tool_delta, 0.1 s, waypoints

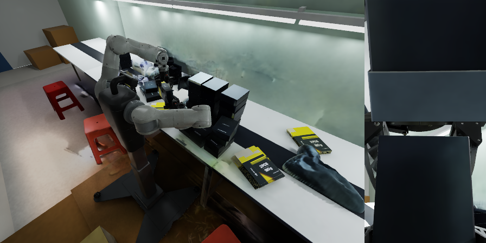R -109 702 1046, -34 -24 91, 94 0 35, 53. L -136 673 1111, 6 98 -18, -94 0 -35, 64. Camera 974, -1 67 74, 100 1 0

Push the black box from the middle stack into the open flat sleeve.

R498502499502503496459 L501498455501500500515
